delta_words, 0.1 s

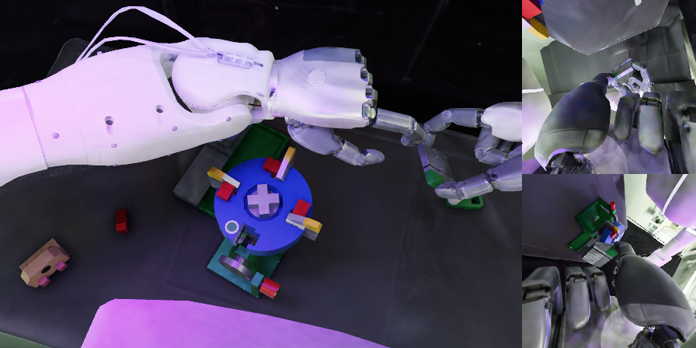R 224 499 221, -62 77 -19, 0 -24 -97, 57, tips -51 -60 202, -50 -129 203, -21 -75 99, -2 -79 92, 15 -87 82. L 156 471 237, 73 66 -16, 68 -70 21, 27, tips -46 79 197, -44 114 198, -20 75 102, 0 77 96, 19 83 84. Camera 796, 0 92 40, 100 0 0

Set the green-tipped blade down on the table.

R right 0 tipaway 0 close 43t500500500i500500500l500500500 L right 5 down 1 tipaway 1 tipright 1 open 2i500500500m500500500r500500500
